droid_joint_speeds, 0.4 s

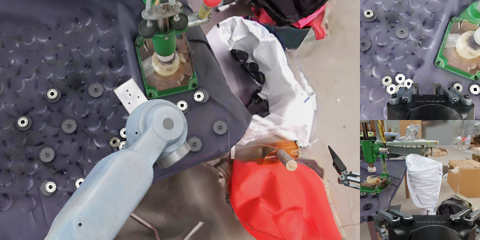R joints -99 80 34 128 9 -14 -5, 412 -210 110, 95 14 -29, 15 -99 0, 103. L joints -22 -52 69 -87 -150 15 -63, 579 156 42, 29 0 -96, 27 -96 9, 28. Camera 291 183 1215, 22 -7 -97, -31 -95 0

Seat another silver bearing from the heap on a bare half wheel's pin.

[0.00, 0.00, 0.00, 0.00, 0.00, 0.00, 0.00, 0.00, 0.07, 0.27, -0.15, 0.14, -0.03, 0.62, 0.19, 0.73]
